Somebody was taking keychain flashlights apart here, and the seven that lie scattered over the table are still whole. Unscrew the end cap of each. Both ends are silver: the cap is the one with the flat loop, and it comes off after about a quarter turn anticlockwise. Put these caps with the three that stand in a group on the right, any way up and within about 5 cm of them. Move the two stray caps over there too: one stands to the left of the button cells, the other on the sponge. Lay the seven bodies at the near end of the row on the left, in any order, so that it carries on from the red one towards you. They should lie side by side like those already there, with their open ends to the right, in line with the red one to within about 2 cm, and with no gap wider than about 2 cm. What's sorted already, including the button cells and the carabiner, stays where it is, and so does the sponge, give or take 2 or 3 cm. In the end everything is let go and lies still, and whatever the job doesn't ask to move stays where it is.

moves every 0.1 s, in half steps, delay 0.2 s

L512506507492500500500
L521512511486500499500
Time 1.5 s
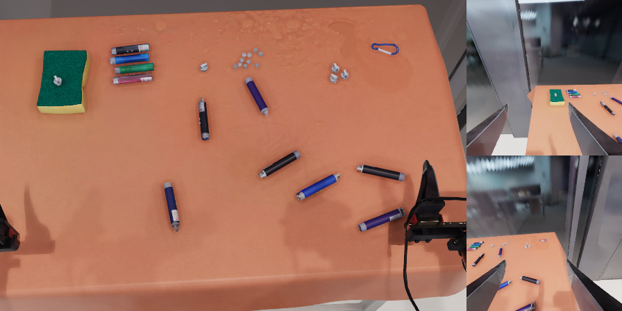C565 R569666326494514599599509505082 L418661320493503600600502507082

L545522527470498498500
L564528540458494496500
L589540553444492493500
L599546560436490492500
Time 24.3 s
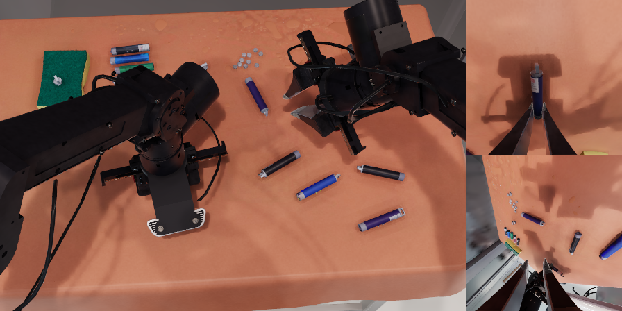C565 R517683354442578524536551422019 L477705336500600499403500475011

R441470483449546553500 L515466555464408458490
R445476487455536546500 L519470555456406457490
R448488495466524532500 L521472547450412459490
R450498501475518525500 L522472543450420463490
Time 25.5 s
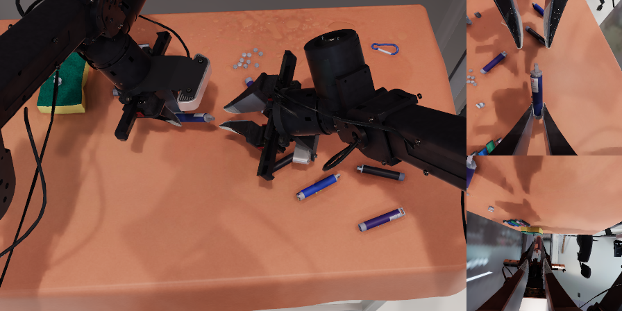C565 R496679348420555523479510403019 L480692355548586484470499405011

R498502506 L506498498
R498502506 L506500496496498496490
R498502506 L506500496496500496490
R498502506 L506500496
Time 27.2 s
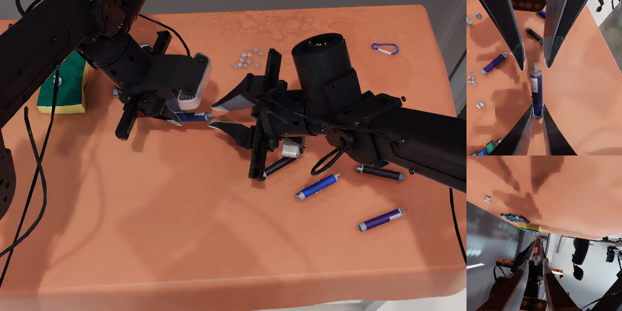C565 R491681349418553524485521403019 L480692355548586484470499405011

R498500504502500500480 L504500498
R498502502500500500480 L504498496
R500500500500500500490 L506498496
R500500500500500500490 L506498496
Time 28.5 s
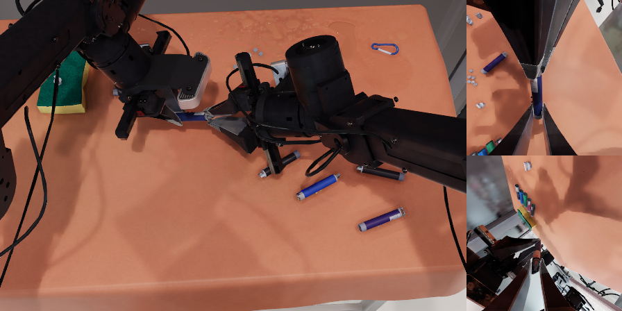C565 R491683350419553524535578448011 L480692355548586484470499405011

R506498496614428466490 L504500496
R504498498606434468490 L504500496
R504498498596440471490 L504500496
R506494498563460482490 L504500498
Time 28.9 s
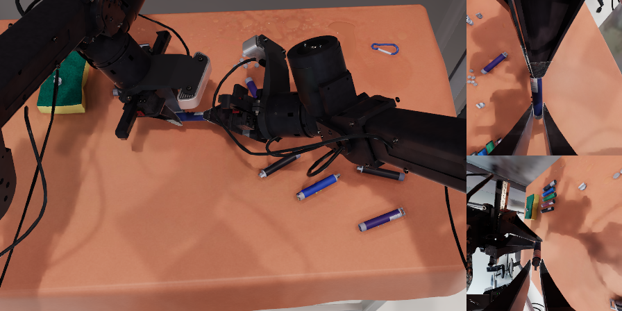C565 R492684350419554525559577525011 L480692355548586484470498405012

R510490497535478490490 L504500498
R522484493514490497490
R531480490506496498490
R549492511495500488490 L488506507500494508490
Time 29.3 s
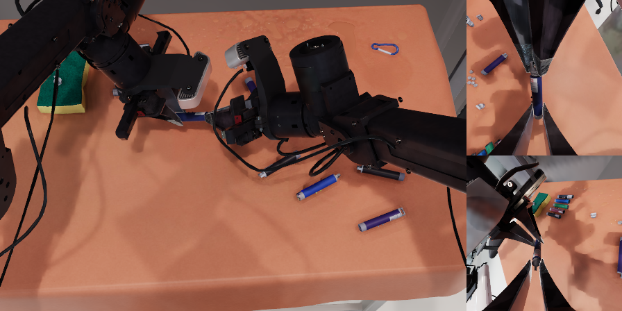C565 R493683350419554526556556561011 L480692355549585483470498405012

R564508532487504475490 L475510515499490516490
R593532563476512457490 L446516531500478534490
R611554582469518442490 L425524542499470546490
R625564589466522432490 L407528551503460556490
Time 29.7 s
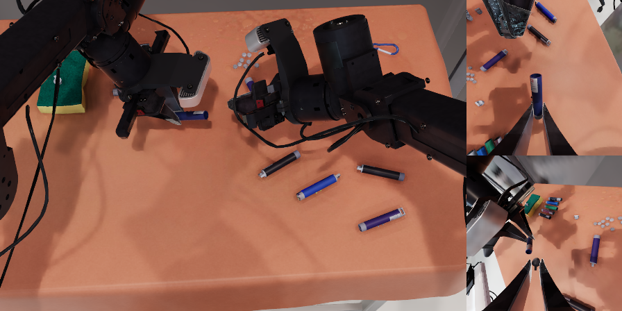C565 R502681356426561526563551558011 L478692356545588484473497404012

R627564585464524430490 L401530552505456560490
R624558579468524432490 L409526547507460554490
R624556575470524434490 L422522542507464546490
R605546560475520444490 L444512527506476532490
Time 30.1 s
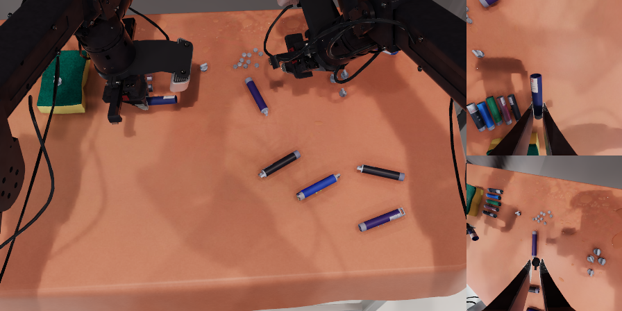C565 R523690376460589522587530539010 L464697365518598493496494400012

R588536543479516455490 L463506518505484520490
R555520521484510471490 L479500509503492512490
R534512504489508481490 L486500507504496508490
R518506493492504492490 L490500503502498506490
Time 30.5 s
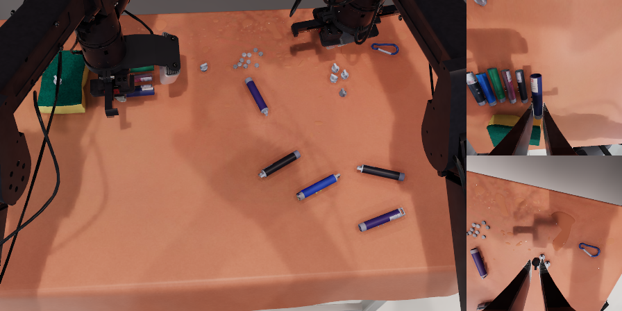C565 R541697390493599514597504526010 L455699369501600497510497401012

R510502493494502496490 L492500504
R506500494 L492500504
R506500492 L492498504
R506502492 L492498504
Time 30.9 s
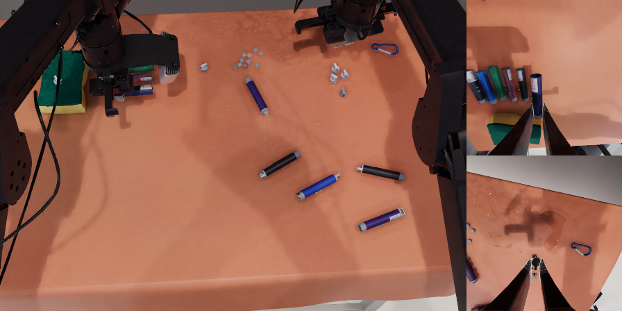C565 R543698391497599511597500524011 L455699369500600497510497401012

R506502492 L492498504
R506502492 L492500504
R504502492 L492500504
R506502492 L492500504
R506502492 L492500504
R506502492 L492500504
R506500492 L494500504
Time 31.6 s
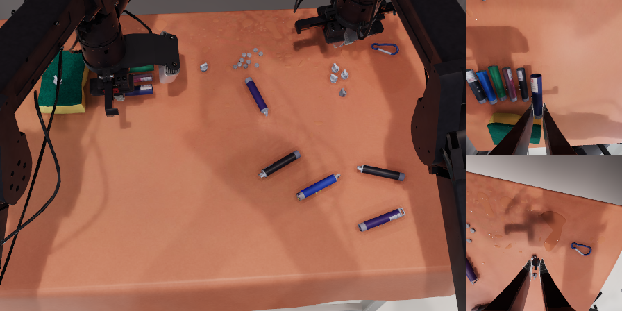C565 R543698391497599511597500524011 L455699369500600497511497401012

R506500492 L496500502
R504500494
R504500494
R504500494
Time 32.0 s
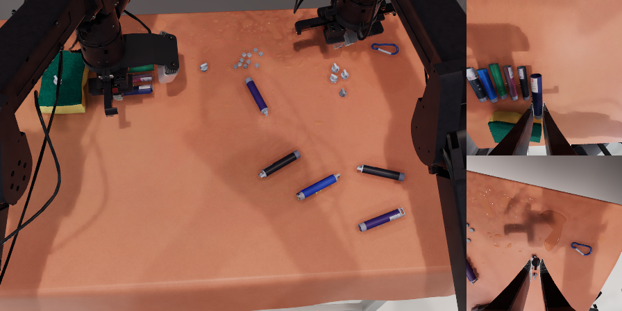C565 R543698391497599511597500524011 L454699370499600498511498401012

R504500494
R506500494
R506500492
R506502492
R504502492
R504500492
R506500492
R506506492 L500504502
R506512494 L500510502
R506522496 L500526502
R506532498 L498538502
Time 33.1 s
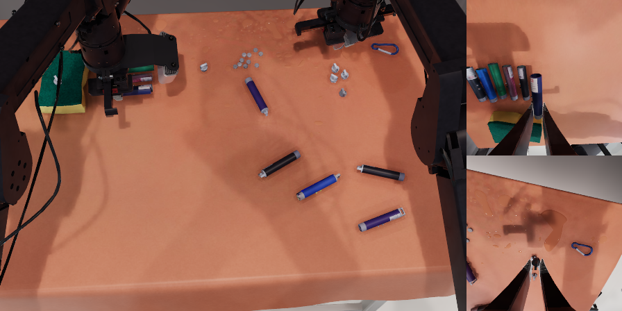C565 R543699391498599510597500524011 L454700370498600498511498401012

R506534496 L500540502
R506530498 L500538504
R506522498 L500526504
R506514498 L500518502
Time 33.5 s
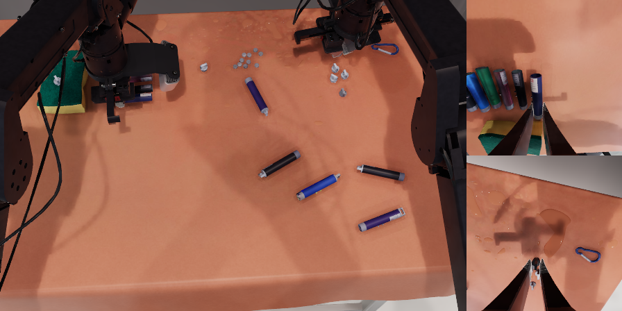C565 R543705391498599510597500524011 L454705370498600498511498401012

R506508496498500498514 L498510502500500500514
R506506494498500498507 L498506500500500500506
R506504494 L498506500
R504502494
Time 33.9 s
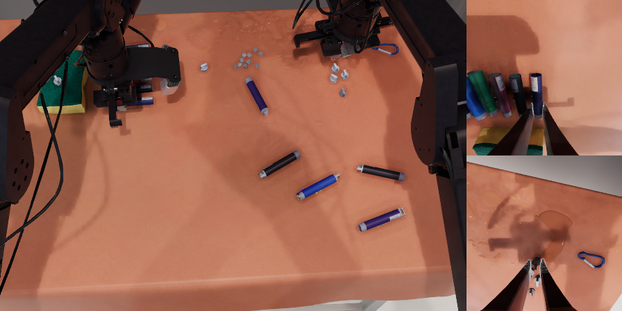C565 R543707391498599511597500524015 L454708370498600499511499401016

R504490494 L500492500
R504482494 L500482500
R504462492 L504462498
R507444490 L508450494
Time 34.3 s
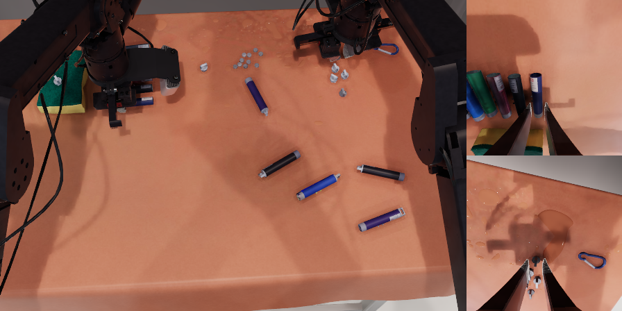C565 R543707391498599511597500524018 L454708370498600498511499401018

R531434478510506501500 L533456476500494498500
R558428467520512503500 L562464461500492498500
R559440481524512503500 L605472442500486496509
R544460495522510503500 L628478427502482494509
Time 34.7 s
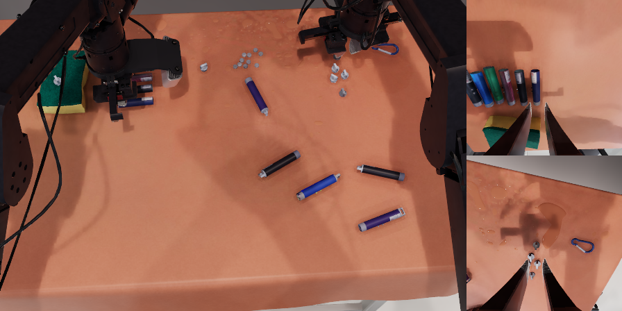C565 R546699387498599512597499522018 L457701368498600499514499401018

R518486495510504503500 L641480420502478494506
R504494496 L645482422504476492500
R500494498 L643490422502474492500
R500494496 L641492420502472492500
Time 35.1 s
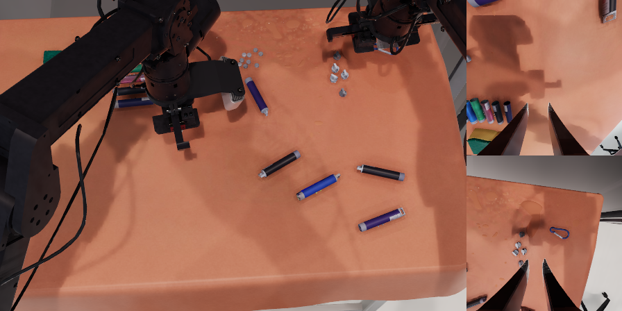C565 R553693386497597523599499517018 L480698354500600500522500402026

R500494496 L636498426502474494500
R500494496 L630508427500476494500
R500494496 L606516436500478498500
R500494496 L587516447500480498500
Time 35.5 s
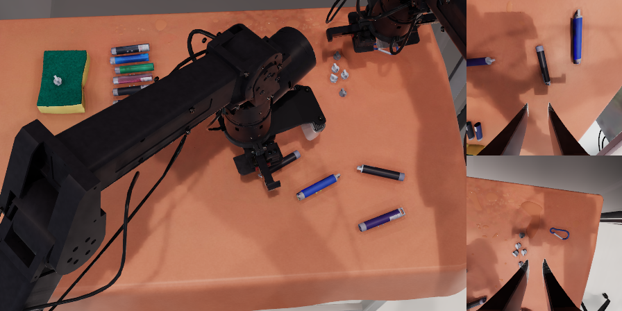C565 R553693386497597524599499517018 L507696340504600503535502406026

R500494496 L560514465500484500500
R500494496 L541512476500488500500
R500494496 L519506487500494502500
R502496496 L506504496
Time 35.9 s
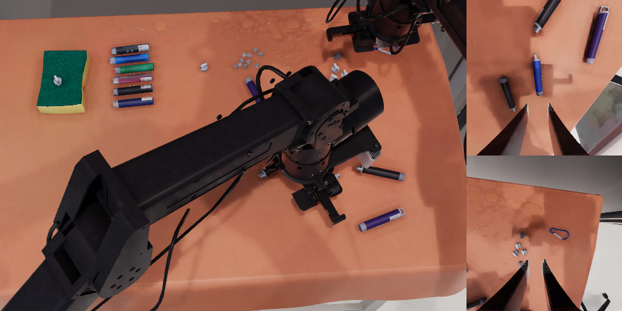C565 R553693386497597524599499517018 L523699330505600504544501410026

hold
hold
hold
hold
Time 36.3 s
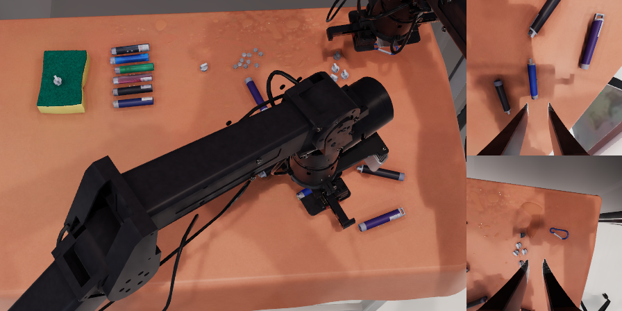C565 R553692386497597524599499517018 L525699329505600504546501411026

hold
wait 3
L498506508500498498500
L495514514502496496500
L499530516502496496500
